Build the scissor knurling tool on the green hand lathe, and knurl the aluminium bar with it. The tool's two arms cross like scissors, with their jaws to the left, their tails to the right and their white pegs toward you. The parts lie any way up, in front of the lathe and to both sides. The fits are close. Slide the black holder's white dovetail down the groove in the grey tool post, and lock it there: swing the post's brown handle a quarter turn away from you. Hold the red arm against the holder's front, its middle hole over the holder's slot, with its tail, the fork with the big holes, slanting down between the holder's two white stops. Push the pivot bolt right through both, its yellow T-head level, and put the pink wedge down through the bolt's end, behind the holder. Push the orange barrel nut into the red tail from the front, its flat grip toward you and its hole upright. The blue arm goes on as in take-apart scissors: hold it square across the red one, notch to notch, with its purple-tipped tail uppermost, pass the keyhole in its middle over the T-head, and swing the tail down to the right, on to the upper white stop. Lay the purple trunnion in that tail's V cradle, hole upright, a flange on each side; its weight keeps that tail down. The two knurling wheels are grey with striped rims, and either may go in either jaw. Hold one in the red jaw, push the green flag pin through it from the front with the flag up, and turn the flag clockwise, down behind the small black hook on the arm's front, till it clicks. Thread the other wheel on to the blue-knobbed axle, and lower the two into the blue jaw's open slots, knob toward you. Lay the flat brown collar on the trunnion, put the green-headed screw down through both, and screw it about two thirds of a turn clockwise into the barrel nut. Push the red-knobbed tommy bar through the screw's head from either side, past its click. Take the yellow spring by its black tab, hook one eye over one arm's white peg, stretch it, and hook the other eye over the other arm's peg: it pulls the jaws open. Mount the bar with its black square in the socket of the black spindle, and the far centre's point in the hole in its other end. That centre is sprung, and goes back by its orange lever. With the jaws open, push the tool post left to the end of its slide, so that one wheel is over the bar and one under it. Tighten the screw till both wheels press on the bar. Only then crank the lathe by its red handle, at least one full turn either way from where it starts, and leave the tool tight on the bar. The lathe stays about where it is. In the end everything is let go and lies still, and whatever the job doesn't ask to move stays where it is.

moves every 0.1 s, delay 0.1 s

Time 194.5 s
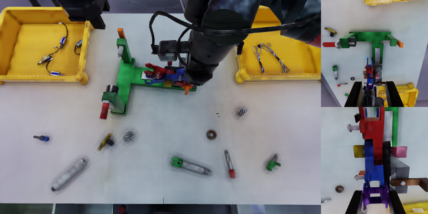C573 R525616309491600504514497599036e585544273 L474577319507600499512500599033e421525279

R500503500
R500503500
R500504500
R501504500
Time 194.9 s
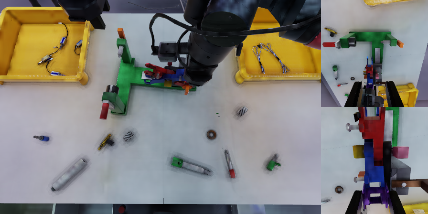C573 R525617309491600504514497599036e585544273 L474577319507600499512500599033e421525279

R501503500
R500503500
R500502500
hold
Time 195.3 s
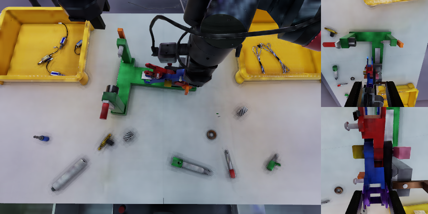C573 R525618308491600504514497599036e585544273 L474577319507600499512500599033e421525279

hold
hold
R501501500500500500514
R501501500500500500510
R500501500500500500508
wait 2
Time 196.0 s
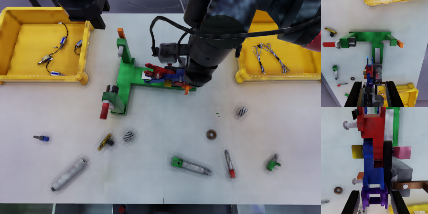C573 R525618309491600504514497599045e585544273 L474577319507600499512500599033e421525279

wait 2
R501476499
R502453499
R500465504
R500490503
R500499499
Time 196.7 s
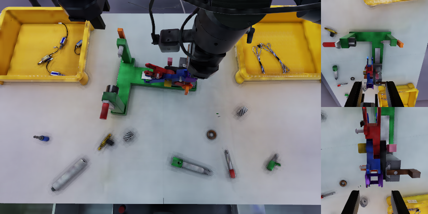C573 R525607309491600504514497599045e587539274 L474577319507600499512500599033e421525279

hold
R507489499
R514479499
R510484502
R502495501
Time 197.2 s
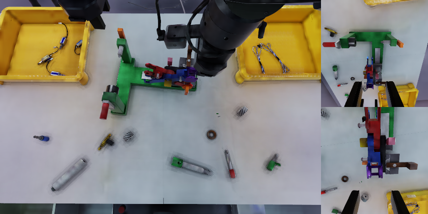C573 R529602308491600504514497599045e590537273 L474577319507600499512500599033e421525279

hold
hold
R500500499499501501500e501501499
R503504497498505502500e503505497
R507511494496511503500e507512493
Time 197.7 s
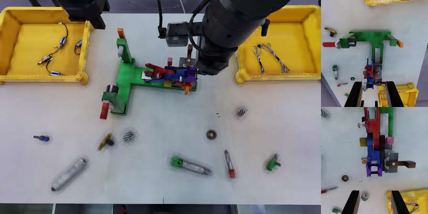C573 R529602308490599503517499599045e591538272 L474577319507600499512500599033e421525279

R511517491494516504500e510517488
R514521488492520504500e513521484
R519525485490524504500e516524479
R525528482489529504500e518526474
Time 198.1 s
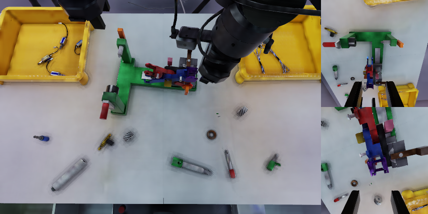C573 R533609304485599497540509591045e595544267 L474577319507600499512500599033e421525279

R530531480488532503500e521526468
R534532476487534502500e521525464
R539532473486536501500e521523460
R544532469486537499500e521519456
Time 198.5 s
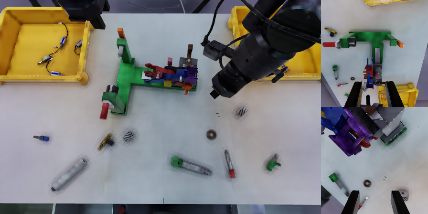C573 R546621295477597488577525559045e603554254 L474577319507600499512500599033e421525279

R548532466486538497500e520515454
R550530462486538495500e519511453
R552526460486537494500e517506453
R552523458487535493500e515502454
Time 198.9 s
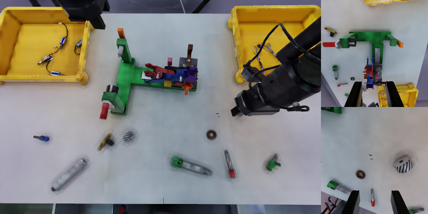C573 R566633281474595483596527502045e611560236 L474577319507600499512500599033e421525279

R551519457488533492500e513498457
R548515458489530491500e511495460
R544511461490526491500e508493466
R538507465492522492500e507492471
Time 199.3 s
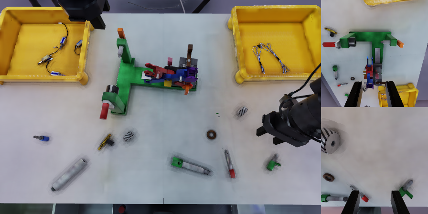C573 R586640264476595478588512454045e616559219 L474577319507600499512500599033e421525279

R532505470493518493500e505492476
R523503477495512495500e503494483
R514501487497507497500e502496489
R507500495499503499500e501498495
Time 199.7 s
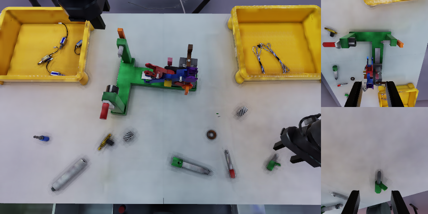C573 R597642253479594475576500435045e618557210 L474577319507600499512500599033e421525279

R503500499
hold
hold
hold
R500504498499500500479
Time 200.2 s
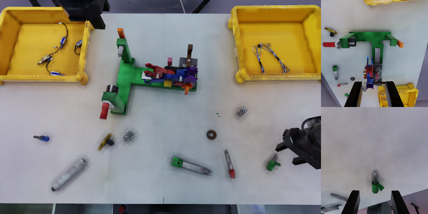C573 R598642253479595475575499434045e618557210 L474577319507600499512500599033e421525279

R498507497499500501479
R496508498499500502489
R497507499
R497506500499500501500
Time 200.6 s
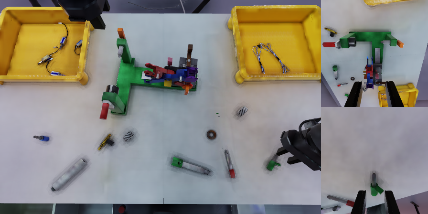C573 R597645251477594474575499434025e617558210 L474577319507600499512500599033e421525279

R498506500
R498505500
R498505499
R499505500
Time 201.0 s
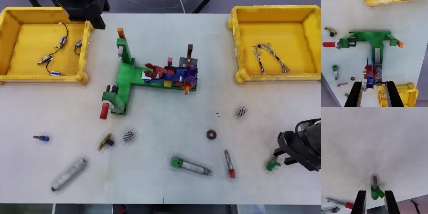C573 R596647251477593473575499434025e616559210 L474577319507600499512500599033e421525279

R499504500
R499504500
R499504500
R499503500
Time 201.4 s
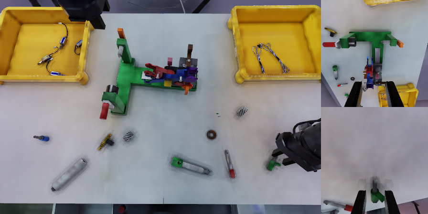C573 R596649250477593473575499434025e616560210 L474577319507600499512500599033e421525279

R499502500
R499503500
R499503500
R499502500
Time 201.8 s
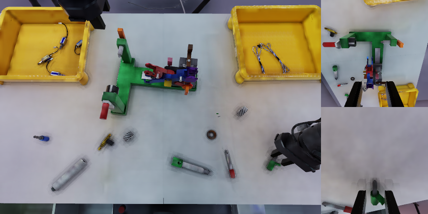C573 R596650250477593473575499434025e615561210 L474577319507600499512500599033e421525279

R500502501
R500503500
R499503500
R499503500
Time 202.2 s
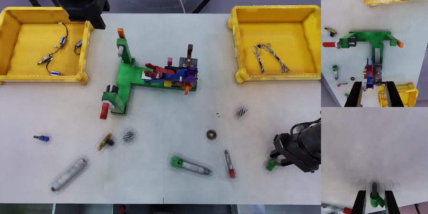C573 R596650250477593473575499434025e615561210 L474577319507600499512500599033e421525279

R499502501
R499502501
R499502501
hold
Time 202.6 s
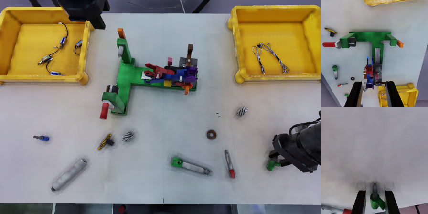C573 R595651249477593473575499434025e615562210 L474577319507600499512500599033e421525279

hold
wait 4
R500500500500500500475
R500500500500500500475
R500500500500500500490
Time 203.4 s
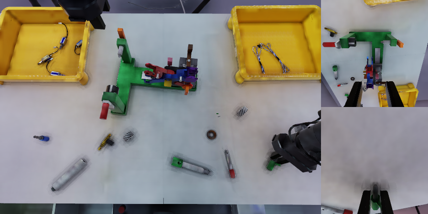C573 R595651250477593473575499434007e614562210 L474577319507600499512500599033e421525279

R500500500500500500494
R500500500500500500494
R500500500500500500494
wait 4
R498500502500501501494e500500500
R491497507501504502494e500500501
R482493515503507503494e500501502
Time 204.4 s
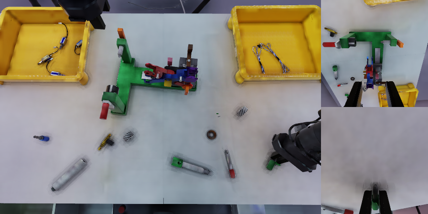C573 R594651251475593474573500432007e614562211 L474577319507600499512500599033e421525279

R473489522503510504494e499501505
R466485528503513505494e499501508
R460480531503514507494e499501508
R455475531503515509494e499501509
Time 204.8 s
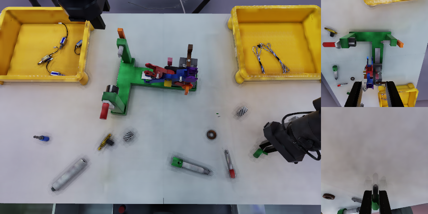C573 R580645262464592483558508419007e614562213 L474577319507600499512500599033e421525279

R451470531502517510494e499501509
R450466528500517511494e499501510
R449462525498516513494e498501511
R449460521496515514494e498501511
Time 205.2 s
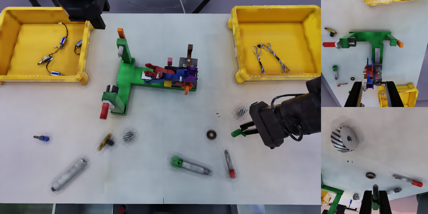C573 R562633272449586494536515408007e614563217 L474577319507600499512500599033e421525279

R451459517495514513494e498501511
R454458513494513513494e499500510
R458459508494511513494e499500509
R464463504493509511494e499500508
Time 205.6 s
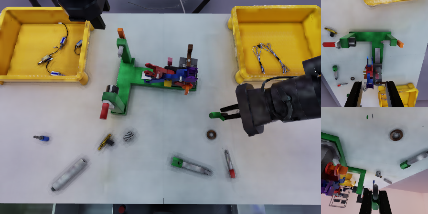C573 R542616279433574500512511401007e613563221 L474577319507600499512500599033e421525279

R470467501493507509494e499500508
R476472500494505508494e499500507
R482480499495503506494e499500505
R490488499497502504494e500500503
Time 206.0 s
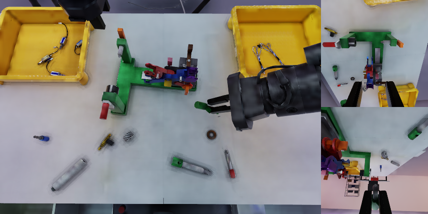C573 R530604280424565500501501400007e612563224 L474577319507600499512500599033e421525279

R496495499e500500500
R499499499
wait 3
L500500501e500500500
L499502505502501500500e499501500
L498504510505501500500e498502499
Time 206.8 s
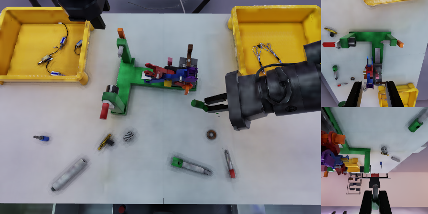C573 R529602280422563500499500400007e612563225 L474577320507600500512499599033e421525279

L496506515508500501500e496503498
L495507518510501501500e495503498
L494507522511502501500e495504497
L493507526513503502500e494505497
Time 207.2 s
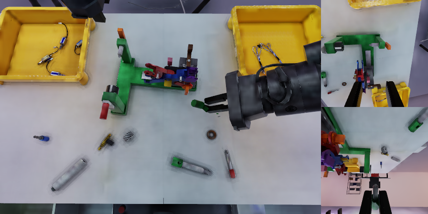C573 R529602280422563500499500400007e612563225 L473579327507599513513486598033e420526278

L493506528515504502500e493506496
L492505530517505503500e492506495
L491502532519507503500e491506495
L493499533520508504500e491507494
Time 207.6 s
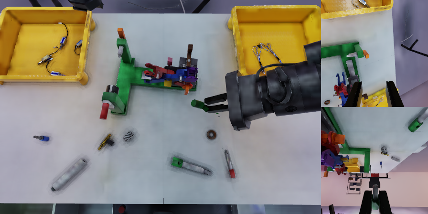C573 R529602280422563500499500400007e612563225 L470580341505593537521463590033e417528277

L494496532520509505500e491507494
L497493530521512506500e491507494
L499489528522513506500e489507493
L502487524522515507500e489507492
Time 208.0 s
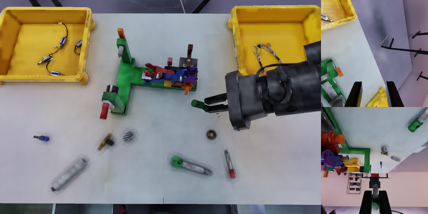C573 R529601280422563500499500400007e612563225 L468576355507576564537438569033e413530274

L506484519523517509500e489506492
L511482513523518510500e489506491
L516482507522519510500e489507491
L520483500522521511500e489506491
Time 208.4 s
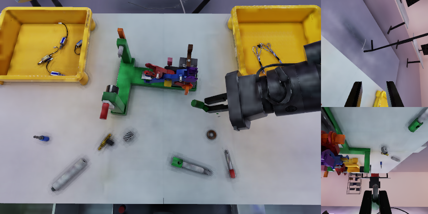C573 R529601280422563500499500400007e612563225 L472567363518551584560426532033e409533271

L523485492522522512500e488506490
L526487484521523513500e489505490
L529491477520523514500e489505490
L530495470519524515500e490505490
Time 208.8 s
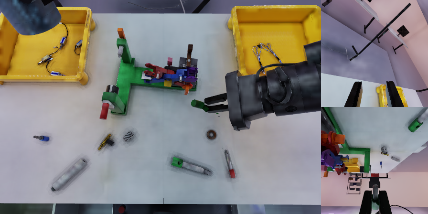C573 R529601280422563500499500400007e612563225 L485559358544524587576439478033e404535266

L531500463518525515500e490504489
L529504459517524515500e490503490
L527510454517524515500e491503490
L525513451516524515500e491503490
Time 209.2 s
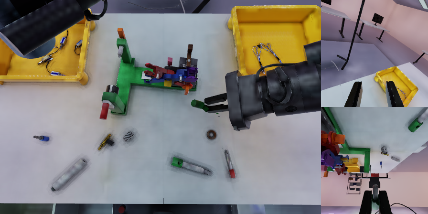C573 R529601280422563500499500400007e612563225 L498559341569514571571469437033e400537262

L521519449514523515500e492503490
L518520449513522514500e492502490
L513524449512521514500e493502491
L509524450511520514500e493501491
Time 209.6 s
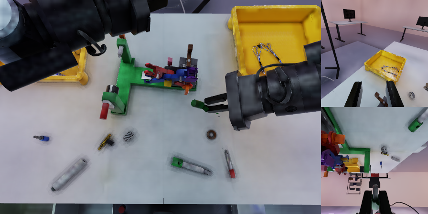C573 R529601280422563500499500400007e612563225 L506567320586519548549499413033e397537258

L505525453510519513500e493500492
L503524456509518512500e494501492
L500523461508516511500e495501493
L498521465508514510500e495502493
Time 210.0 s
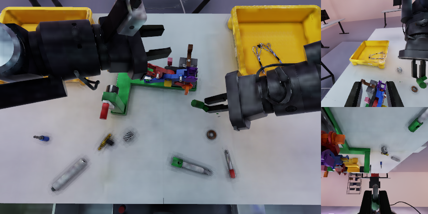C573 R529601280422563500499500400007e612563225 L508577301591531527522520404033e394537255

L496519470507512508500e496501494
L496516475505510507500e497500495
L496514480503508506500e498500497
L498509485502506504500e498500498
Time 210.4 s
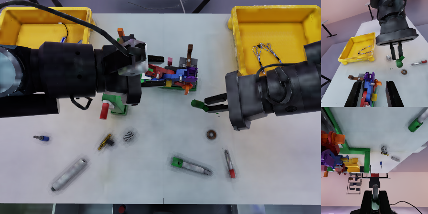C573 R529601280422563500499500400007e612563225 L506583292591538517506529405033e393538254

L499505491501503502500e499500498
L499502496e499500499
L499502498
L500501498
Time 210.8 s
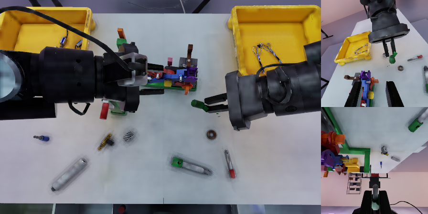C573 R529601280422563500499500400007e612563225 L506585289591540514501531405033e393538253

hold
hold
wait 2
L502500498501501500500e501501501
L507501492503506502500e504502505
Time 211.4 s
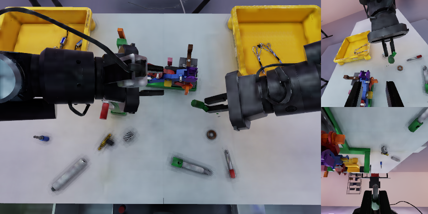C573 R529601280422563500499500400007e612563225 L506585288590540514501531405033e393538254

L513503485507511505500e508503510
L517504482510515507500e512504514
L518506481512517508500e515504516
L516508486514516509500e516503517
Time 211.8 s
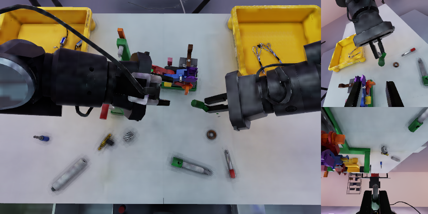C573 R529601280422563500499500400007e612563225 L511588282587549502478543412033e397539258

L514509491515514510500e516502517
L512507496514511509500e515501515
L509505498511508507500e512500512
L505503499507505504500e508500507
